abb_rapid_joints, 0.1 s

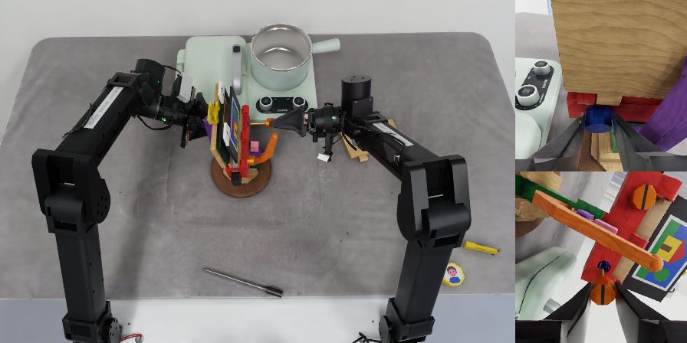R joints 8 118 80 2 -78 -153, 437 -59 157, 4 98 -17, -42 17 89, 22. L joints -10 130 110 -56 68 67, 441 64 146, -7 -92 -37, -99 2 15, 24. Camera -12 -12 873, 42 -1 -91, -1 -100 0
T_ROB_R: MoveAbsJ [8.2,118.3,80.0,1.8,-77.9,-153.0], vmax, fine, tool0;
T_ROB_R: g_MoveTo 21.8;
T_ROB_L: MoveAbsJ [-10.1,129.8,110.1,-56.2,68.1,66.9], vmax, fine, tool0;
T_ROB_L: g_MoveTo 23.7;

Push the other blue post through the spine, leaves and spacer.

T_ROB_R: MoveAbsJ [8.5,118.7,80.1,3.3,-76.3,-151.7], vmax, fine, tool0;
T_ROB_R: g_MoveTo 11.8;
T_ROB_L: g_MoveTo 13.1;
